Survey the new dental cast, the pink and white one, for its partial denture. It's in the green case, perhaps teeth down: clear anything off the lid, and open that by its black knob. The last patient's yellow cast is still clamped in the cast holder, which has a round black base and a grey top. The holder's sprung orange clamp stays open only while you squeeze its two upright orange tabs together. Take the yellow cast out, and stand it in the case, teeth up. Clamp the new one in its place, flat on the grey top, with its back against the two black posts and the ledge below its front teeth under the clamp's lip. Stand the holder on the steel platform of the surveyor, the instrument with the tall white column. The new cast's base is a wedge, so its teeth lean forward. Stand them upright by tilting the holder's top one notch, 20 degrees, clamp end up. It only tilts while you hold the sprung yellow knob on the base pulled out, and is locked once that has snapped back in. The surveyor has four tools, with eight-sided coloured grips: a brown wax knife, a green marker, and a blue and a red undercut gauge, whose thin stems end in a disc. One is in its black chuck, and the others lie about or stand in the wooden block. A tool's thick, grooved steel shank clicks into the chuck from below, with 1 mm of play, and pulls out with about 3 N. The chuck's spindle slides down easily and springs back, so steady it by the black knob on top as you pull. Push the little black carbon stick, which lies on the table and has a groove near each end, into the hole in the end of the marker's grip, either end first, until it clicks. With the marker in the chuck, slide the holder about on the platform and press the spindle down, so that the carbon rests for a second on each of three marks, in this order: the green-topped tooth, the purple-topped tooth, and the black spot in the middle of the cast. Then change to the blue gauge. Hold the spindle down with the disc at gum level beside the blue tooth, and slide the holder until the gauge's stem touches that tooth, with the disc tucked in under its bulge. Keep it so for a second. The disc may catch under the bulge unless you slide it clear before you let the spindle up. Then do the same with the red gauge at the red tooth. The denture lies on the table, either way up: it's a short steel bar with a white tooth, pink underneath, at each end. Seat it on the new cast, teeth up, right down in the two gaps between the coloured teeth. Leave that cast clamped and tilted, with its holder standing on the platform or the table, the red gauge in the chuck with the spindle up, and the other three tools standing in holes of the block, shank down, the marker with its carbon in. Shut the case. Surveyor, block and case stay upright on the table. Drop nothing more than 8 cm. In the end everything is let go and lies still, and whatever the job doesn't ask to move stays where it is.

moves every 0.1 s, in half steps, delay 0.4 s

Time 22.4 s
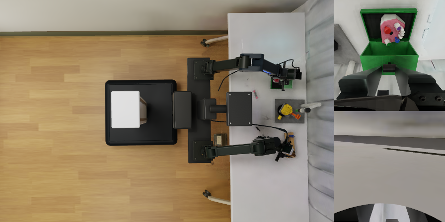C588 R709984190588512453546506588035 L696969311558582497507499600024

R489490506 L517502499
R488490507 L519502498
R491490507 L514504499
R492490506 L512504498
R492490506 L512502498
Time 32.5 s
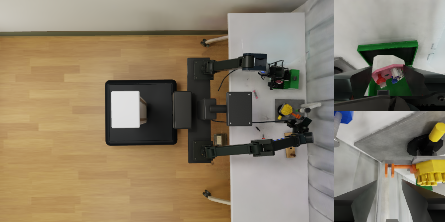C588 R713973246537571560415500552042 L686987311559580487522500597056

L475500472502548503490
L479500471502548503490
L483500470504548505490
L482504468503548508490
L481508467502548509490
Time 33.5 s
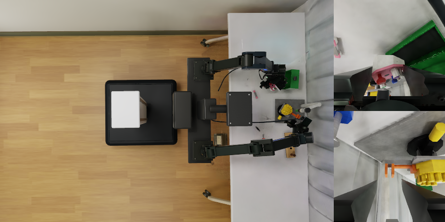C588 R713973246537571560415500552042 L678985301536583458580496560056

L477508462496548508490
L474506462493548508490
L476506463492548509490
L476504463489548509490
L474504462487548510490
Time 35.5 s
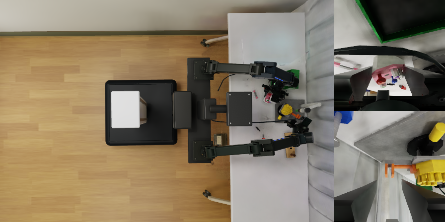C588 R713973246537571560415500552042 L675993281481581444593497464056

L482504497495500509490
L482504497495500509490
L482504497496500511490
L485502497497500510490
L490502500
L496502501
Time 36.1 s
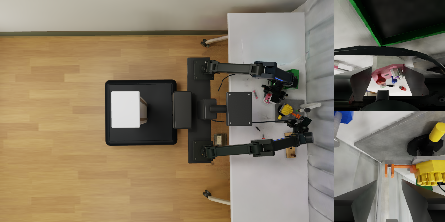C588 R713973246537571560415500552042 L675995280481580443593496464056

hold
hold
hold
hold
R505510506 L498500501500500500519
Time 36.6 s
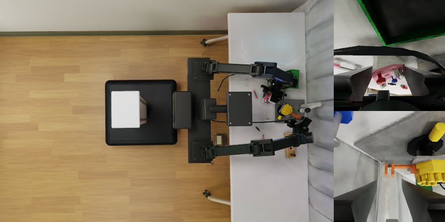C588 R713973246537571560415500552042 L673995280478578442593499464056

R508518514 L497502500500500500519
R509524518 L500500500502500499513
R511524520 L503498500
R511518514 L503468500
R512516511 L503438500
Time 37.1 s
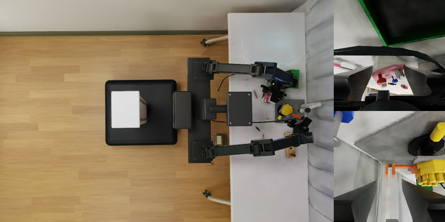C588 R713974247537571560415500552042 L673995280477578442593500464066

R510514510 L502416499
R508510507 L502442499
R504506502 L506456495506486498511
R504502499 L513458490510474497511
R503500498499504498475 L523460484511464491506
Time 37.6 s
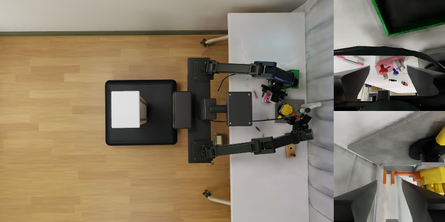C588 R715978251536571561414499551042 L672989280477578442593500464074

R503500498499504498475 L526474484510458490500
R502502499499502498486 L527484486510456490500
R503496500 L530482486507456489500
L532480485504456489500
L532480485501454489500
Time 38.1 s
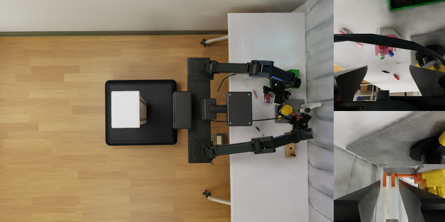C588 R716980251536571560415499552025 L674979278488582444598500478084

R503496500500500500482 L532480485498454488500
R504498499500500500482 L532478485496454488500
R500500500501498502490 L533476487493454485500
R503500500501498502490 L533474487492454486500
R502500499501498502490 L534472485489456486500
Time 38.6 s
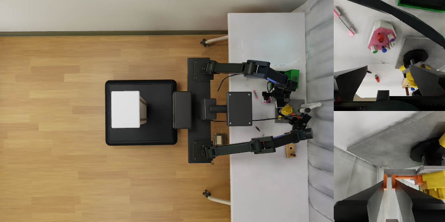C588 R716980251537571560415500553014 L677977275510585448599496511084

L534472485486456486500
L533472487483456485500
L534470485482456484500
L534470485479458483500
L533468487479460483500
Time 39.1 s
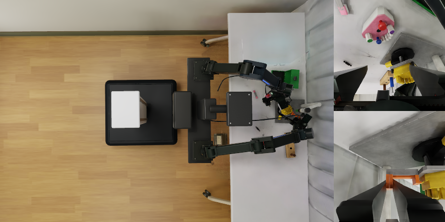C588 R717980251537572559415501553010 L680975272531582452590492544084

L533466487476460483500
L533464487475460482500
L533472487479470483500
L531478488484478487500
L528486490488484489500
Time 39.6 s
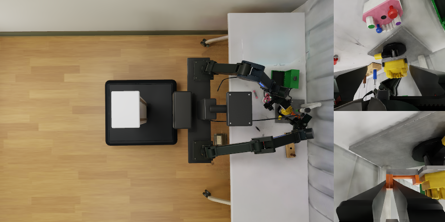C588 R717980251537572560415500552010 L684973270551574455571493570084

L524492491491488492500
L525490490491488492500
L525488490490488490500
L522486493493492491500
L517482496495494491500
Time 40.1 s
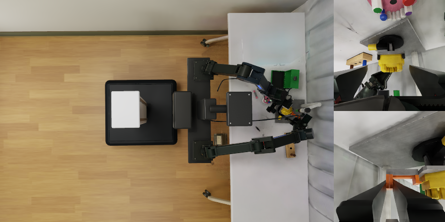C588 R717980251536571560415500552010 L687973267562566458557498582084

L514482499498496491500
L514482499498498491500
L513482497498498491500
L513482497498498491500
L512486498498498494500
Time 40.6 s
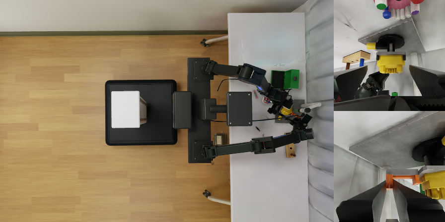C588 R717980251536571560415500552010 L689974266564565458554501584084

L506490498
L503494500
hold
hold
hold
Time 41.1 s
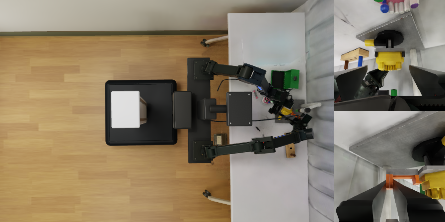C588 R717980251536571560415500552010 L691972266566562458553500585084

hold
L515512490
L531526481
L534536478501498502500
L528536480
L523530484
L509522493501498502466
L499514498501500502466
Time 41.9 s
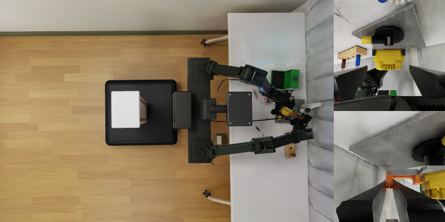C588 R717980251536571560415500552010 L695974264567561458553500585084

L497508500501500502479
L498510501501500502487
L498510501501500502487
L498508501501500502487
L498500501
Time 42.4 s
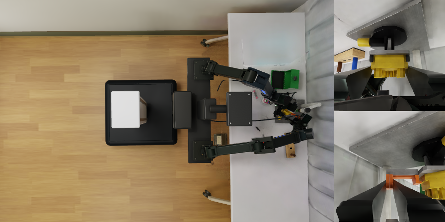C588 R717980251536571560415500552010 L699977261568561459552500586064

L500490500
L498476501
L497464502
L500468500
R504498499 L502480499
L502490499
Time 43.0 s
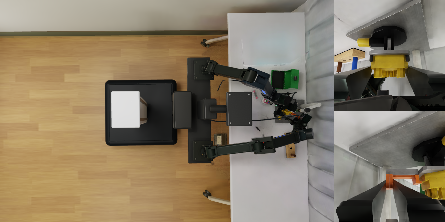C588 R716980251536572560415500552010 L699977261567562459552500586064

L503488498
L503488498
L504488499
L503492498
L502494499
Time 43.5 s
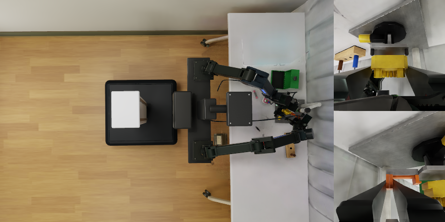C588 R716980251536572560415499552010 L698974261567563460552500586064

L502496499
hold
hold
hold
hold
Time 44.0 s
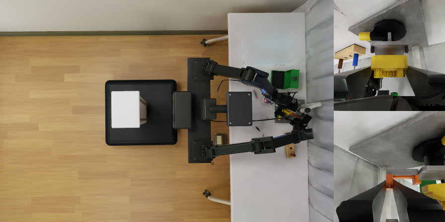C588 R717980250536571560415500552010 L698973261567562460552500586064

L488496527
L477494554
L472494571
L471498572500498500490
L468502566500496500490
L467502565500494500490
L468508566500486500490
L470512568500480500490
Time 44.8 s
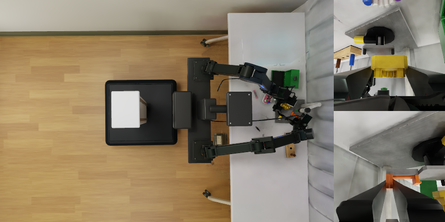C588 R717980250536571560415500552010 L694971272568562461550500587064

L471516566500478500490
L472516568497474500490
L472516571497470500490
L474514564499472498490
L477514564499470498490
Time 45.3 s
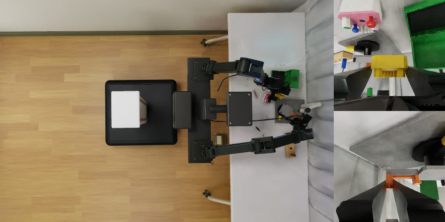C588 R717980250536571560415500552010 L687973287571562468541499591064

L478516569499470498490
L480516562499472498490
L506522543499480498490
L527528524499486498490
L531530519498490501490
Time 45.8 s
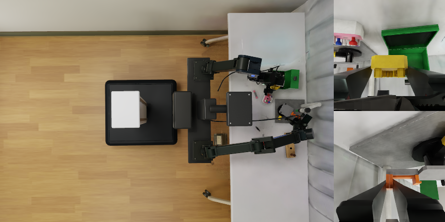C588 R717980250536571560415500552010 L680977303577562484521500598064

L514518512498494501490
L512516506
L514516502
L515518503
L512516503
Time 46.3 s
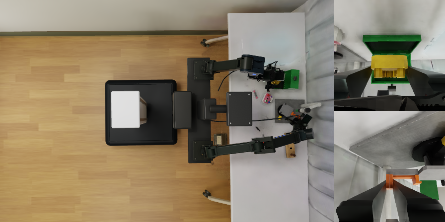C588 R717980250536571560415500552010 L684981310579561494508500600064

L508516501
L507516502
L506518501
L506520501
L501516502
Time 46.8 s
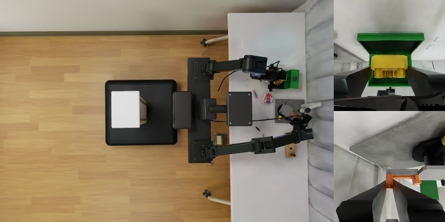C588 R717980250536571560415500552010 L688983311580560494507500600064

L496514501
L494512502
L492512503
L492512503
L494510502
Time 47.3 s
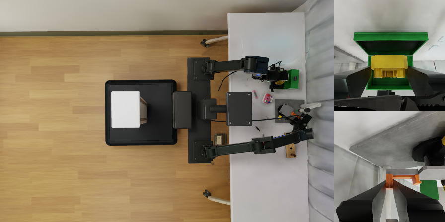C588 R717980250536571560415500552010 L691984310580560494507500600064

L493510501
L496506501
L497504500
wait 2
L500512500
L500520500
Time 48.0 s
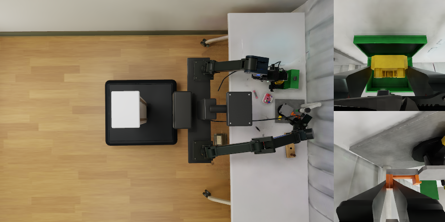C588 R717980250536571560415500552010 L691985311579561494507500600064

L503520500
L507510499
L507502499
L507502499
L507506499
L506510501
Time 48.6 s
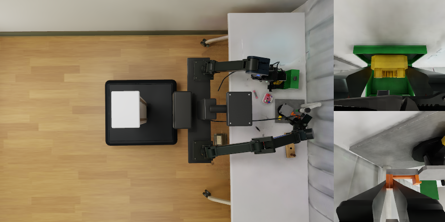C588 R717980250536571560415500552010 L690990311578562494507500600064

L504506499
L503502500500500500521
L500502500501500502521
L500502500501500502515
hold
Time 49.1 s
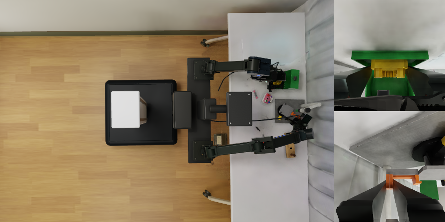C588 R717980250536571560415500552010 L690992311579561494507500600064

hold
hold
hold
hold
hold
